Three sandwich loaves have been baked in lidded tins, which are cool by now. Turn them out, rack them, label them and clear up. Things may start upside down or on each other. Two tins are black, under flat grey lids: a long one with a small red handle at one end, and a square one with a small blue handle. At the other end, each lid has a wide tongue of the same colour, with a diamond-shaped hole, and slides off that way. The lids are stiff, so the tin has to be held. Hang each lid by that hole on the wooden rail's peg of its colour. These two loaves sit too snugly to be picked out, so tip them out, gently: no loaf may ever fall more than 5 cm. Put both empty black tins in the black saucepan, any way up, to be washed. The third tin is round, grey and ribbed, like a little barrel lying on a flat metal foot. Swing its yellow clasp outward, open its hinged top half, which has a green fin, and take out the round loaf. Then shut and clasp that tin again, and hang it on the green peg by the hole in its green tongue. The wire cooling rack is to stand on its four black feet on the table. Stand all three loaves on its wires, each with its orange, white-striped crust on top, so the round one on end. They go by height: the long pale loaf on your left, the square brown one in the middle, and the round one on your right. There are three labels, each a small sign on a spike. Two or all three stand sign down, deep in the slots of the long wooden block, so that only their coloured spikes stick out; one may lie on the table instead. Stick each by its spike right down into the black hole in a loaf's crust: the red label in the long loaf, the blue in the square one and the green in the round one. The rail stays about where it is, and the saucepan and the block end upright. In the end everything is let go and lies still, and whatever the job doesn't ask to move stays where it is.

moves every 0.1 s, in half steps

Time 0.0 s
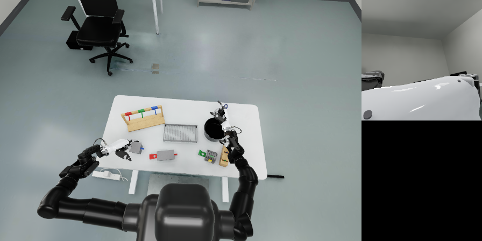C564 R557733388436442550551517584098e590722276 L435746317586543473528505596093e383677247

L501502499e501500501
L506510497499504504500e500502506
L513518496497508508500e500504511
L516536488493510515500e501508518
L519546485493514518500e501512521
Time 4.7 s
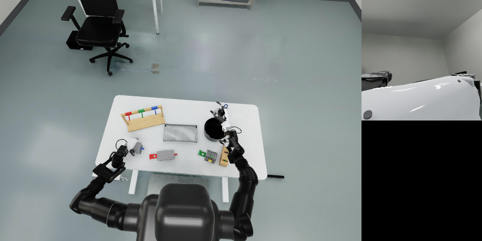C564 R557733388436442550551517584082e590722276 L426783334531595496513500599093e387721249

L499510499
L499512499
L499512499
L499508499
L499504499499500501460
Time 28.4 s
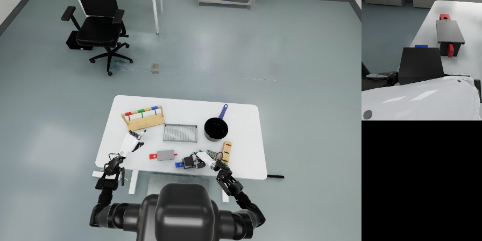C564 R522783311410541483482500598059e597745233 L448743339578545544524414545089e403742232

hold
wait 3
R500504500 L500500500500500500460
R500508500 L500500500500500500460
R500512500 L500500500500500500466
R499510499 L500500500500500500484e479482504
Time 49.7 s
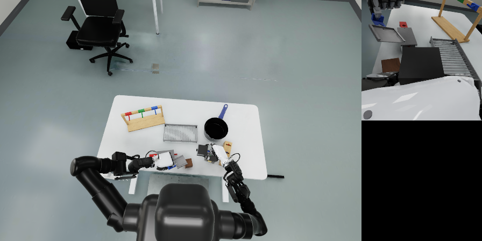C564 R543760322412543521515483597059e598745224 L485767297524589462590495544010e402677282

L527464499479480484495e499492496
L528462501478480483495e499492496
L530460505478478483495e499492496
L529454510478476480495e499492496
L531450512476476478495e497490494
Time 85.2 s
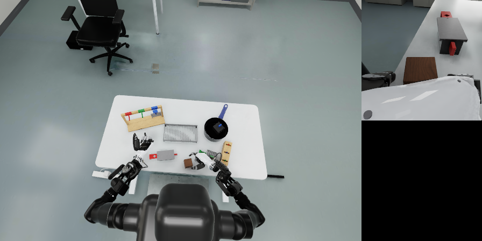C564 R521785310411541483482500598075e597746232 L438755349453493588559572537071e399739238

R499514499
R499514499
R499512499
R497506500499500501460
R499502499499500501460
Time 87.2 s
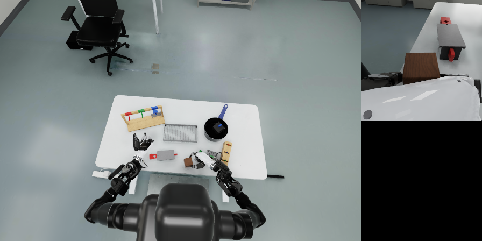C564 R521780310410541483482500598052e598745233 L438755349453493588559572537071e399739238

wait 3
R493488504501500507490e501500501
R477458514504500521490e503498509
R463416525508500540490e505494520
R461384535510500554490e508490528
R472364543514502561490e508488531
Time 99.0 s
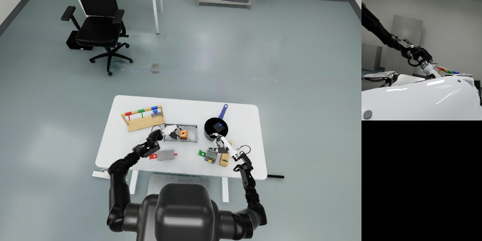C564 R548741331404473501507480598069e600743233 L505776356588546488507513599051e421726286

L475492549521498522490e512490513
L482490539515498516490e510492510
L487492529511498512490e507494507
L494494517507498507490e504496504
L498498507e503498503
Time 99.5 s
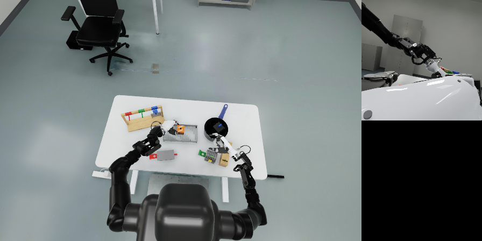C564 R548741331404473501507480598069e600743233 L500774364581559496505501600051e423724288

hold
hold
hold
hold
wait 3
L499508501
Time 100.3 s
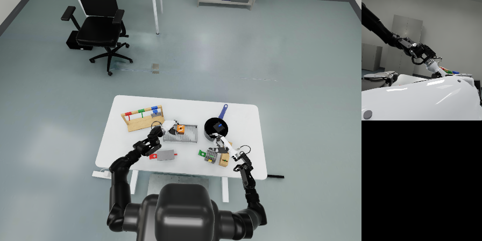C564 R548741331404473501507480598069e600743233 L500774365581559496505500600051e423724288

L499514501
L501516499
L500516497
L500514497
L501510499
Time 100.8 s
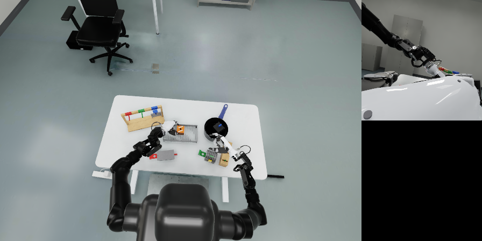C564 R548741331404473501507480598069e600743233 L500777365581559496504500600051e424725288

L501508499
L501510499
L499512499
L501510499
L501510499
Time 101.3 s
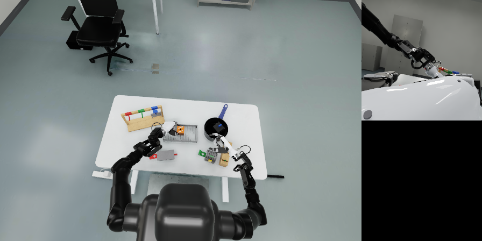C564 R548741331404473501507480598069e600743233 L500779365581559496504500600051e425726288

L501508499
L500508497
L501508499
L501510499
L501510499
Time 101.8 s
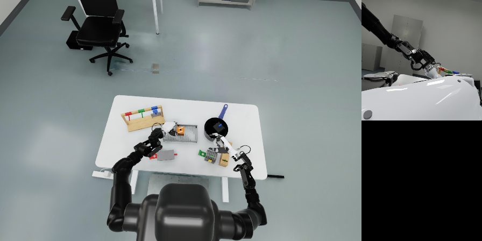C564 R548741331404473501507480598070e600743233 L500781365581559496504500600051e426727288

L500512497
L500510497
L499506499
L499506499
L499506499
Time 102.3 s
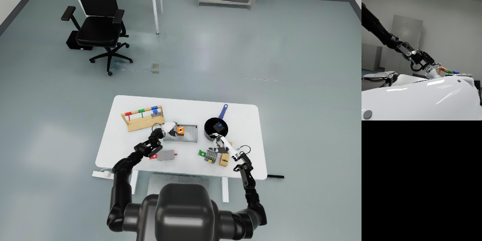C564 R548741331404473501507480598070e600743233 L500782365581559497505500600051e426727287

L499504499
L497504497
L497504497
L497506497
L497506497
L497504497
L497504497
L497504497
L497504497
L497504497
L497504497
L499504499
L499504499
L499504499
L499504499
L499504499
L499504499
L499504499500500500528
L499504499500500500528
L499504499500500500518
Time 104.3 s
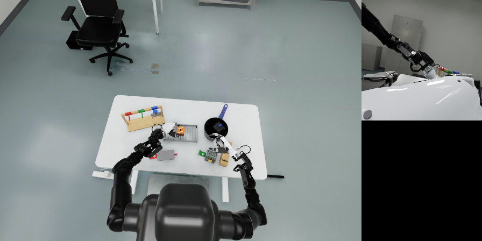C564 R548741331404473501507480598070e600743233 L500783364581559496505500600069e426727287

L500496503
L501496504
L501494504
L503494503
L503476503
L503458503
L503448506
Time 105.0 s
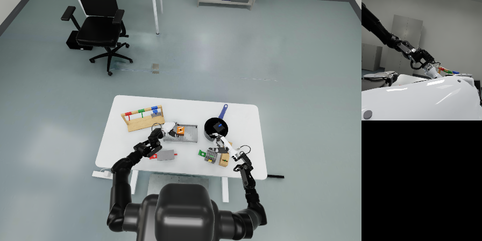C564 R548741331404473501507480598070e600743233 L500780364580559496505501600070e425726287

L503448506
L503466506
L503482506
L503492503
L503492503
L503492503
L503492503
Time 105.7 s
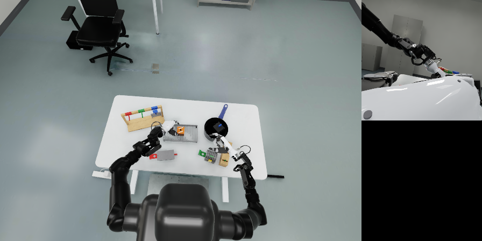C564 R548741331404473501507480598070e600743233 L500775364581559496505500600070e423724288

L503492503
L503494503
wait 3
L496500501e496500499
L484500504503500494500e486506491
L467500504507500487500e469512480
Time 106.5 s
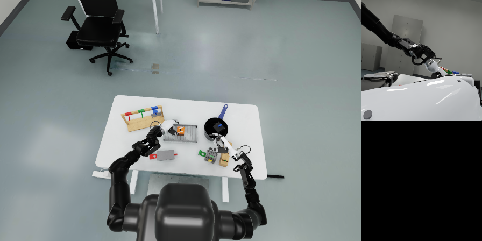C564 R548741331404473501507480598070e600743233 L499773365583556497505497600070e421725287

L448506500512502486500e454516469
L429506496514502486500e444516459
L415506487519502485500e437514449
L407506476521506488500e433512442
L400506463523508492500e433506436
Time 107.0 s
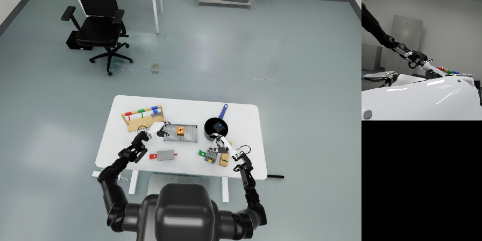C564 R548741331404473501507480598070e600743233 L482771363590543502509478597070e408728276

L403504449523512495500e436500434
L409504437523514500500e440494435
L419504430520516503500e446488438
L432506429518516505500e456484445
L445506434514516506500e464484454
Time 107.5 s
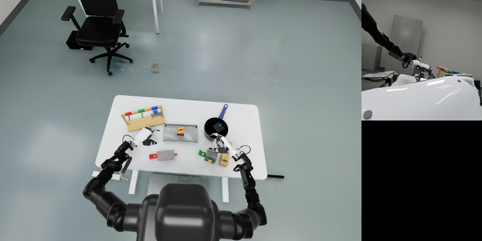C564 R548741331404473501507480598070e600743233 L464769349591542498521460589070e395726262

L460504447508514506500e474486464
L475506466504508504500e485490478
L490506484e493496490
L497502494
hold
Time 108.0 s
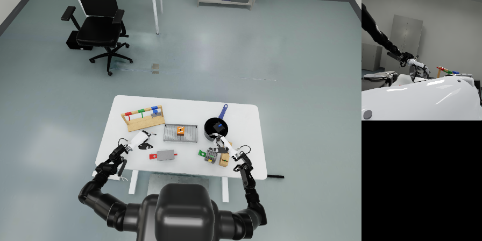C564 R548741331404473501507480598070e600743233 L459770342589544494527457586070e392725258

hold
L501502496
L501502496
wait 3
R490510501497500497500e497502503
R460536505492498489500e491506511
R421568507485492478500e485508525
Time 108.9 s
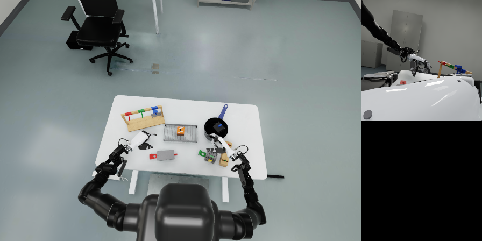C564 R542747331402479502505484599070e599744235 L459770341589545494528457586070e392725257

R390588503479488470500e477510539
R373598497480488461500e471512548
R367596489485488456500e466510552
R373586480490488455500e465508556
R387570475495488457500e464504554
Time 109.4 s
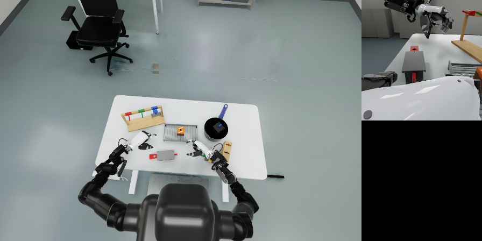C564 R512774329402518493493501600070e592746247 L459770341589545494528457586070e392725257

R406552474501490460500e465500550
R425534477506492466500e469498543
R444518482508494476500e475496535
R466508488504496487500e484498521
R486500497e493498510
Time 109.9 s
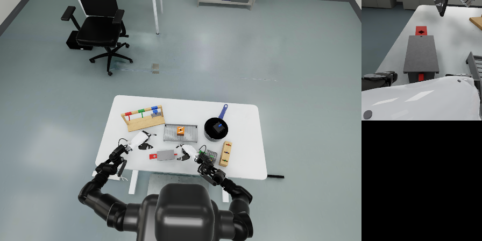C564 R498782324409541489488500599070e586746255 L459770341589545494528457586070e392725257

hold
hold
hold
hold
R500500500500500500460
R500500500500500500460
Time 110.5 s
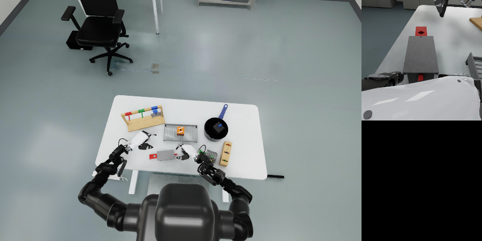C564 R498782324409541489488500599042e585746255 L459770341589545494528457586070e392725257

R500500500500500500484
hold
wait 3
R499508499
R497514500
R496516499
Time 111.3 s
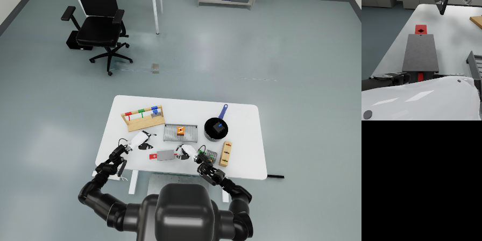C564 R498783324409541489488500599032e585746255 L459770341589545494528457586070e392725257

R497514497
R497512497
R497510497
R496510499
R497510500
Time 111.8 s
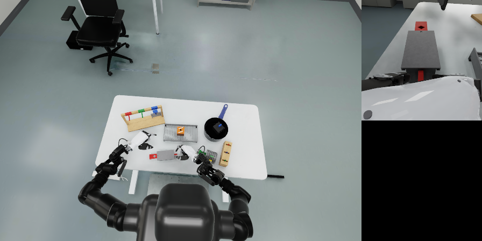C564 R497786324409541489488500599032e584747255 L459770341589545494528457586070e392725257

R499508499
R497508497
R497510497
R496510499
R499506499e503494509
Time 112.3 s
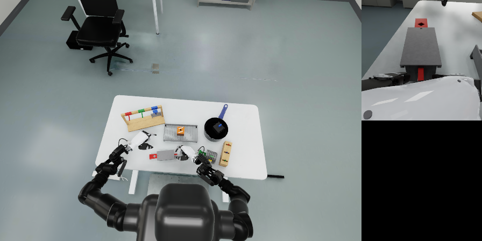C564 R496788324409541489488500599032e583747255 L459770341589545494528457586070e392725257

R499506499e503494509
R501506501
R499508501
R497508500
R497506500
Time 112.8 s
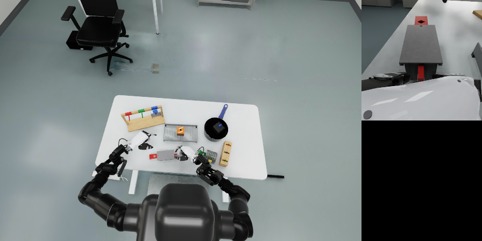C564 R496790324409541489488500599032e583746256 L459770341589545494528457586070e392725257

R499504499500502500470
R499502499500502500470
hold
hold
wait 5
R500486497
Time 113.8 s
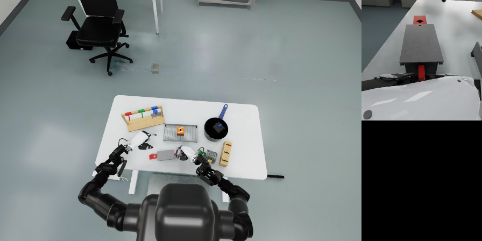C564 R496790324409541490489500599008e583747256 L459770341589545494528457586070e392725257

R500470497
R501460504
R503456509
R501470507
R501486507
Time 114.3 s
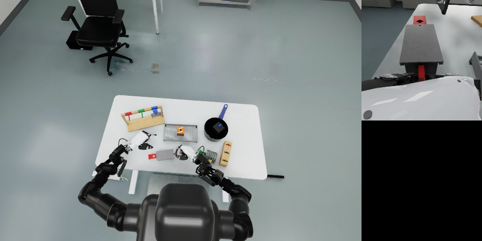C564 R496784323409541490489501599008e585746256 L459770341589545494528457586070e392725257

R501494504
R501494504
R503494506
R503494506
R501494504
R500494506
R500494506
R501494504
R501494504
R500494506
R501494504
R503494506
R500494506
R500494506
R501494504
R503494506
R503494506
R500494506
R500494506
R500494506
R501494504
R501494504
R501496504
R501496504
R499494501500500503497e500500500
R486486491497498514497e502504493
R474474478492496530496e500510483
R468462470489496541496e501514472
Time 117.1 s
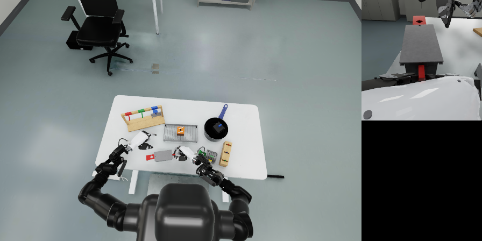C564 R492780320405527486486503599008e585747254 L459770341589545494528457586071e392725257

R467446465488498551496e498518463
R472428468488500559496e497520456
R486412477489504566496e498520452
R509402489490512571496e497518448
R534400501493518571496e497516445
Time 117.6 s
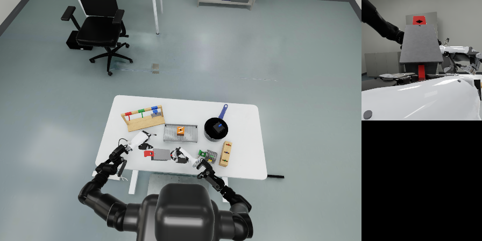C564 R489758314406468490488505599008e584751242 L459770341589545494528457586071e392725257

R559402512496524571496e497514445
R580412517497528566496e495512446
R593428519499530559496e495508449
R596446516500530550496e495506455
R589462512501528538496e495504463
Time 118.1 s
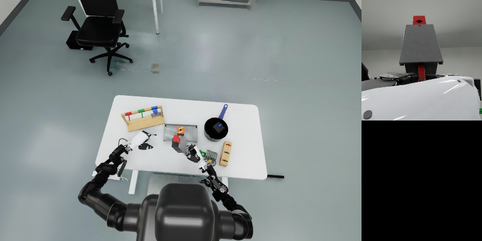C564 R508739318434426510509505599008e583754231 L459770341589545494528457586071e392725257

R572474509501522530496e496502473
R544484505501512518496e496502484
R518494502500504506496e499500493
R507498502
R503496500
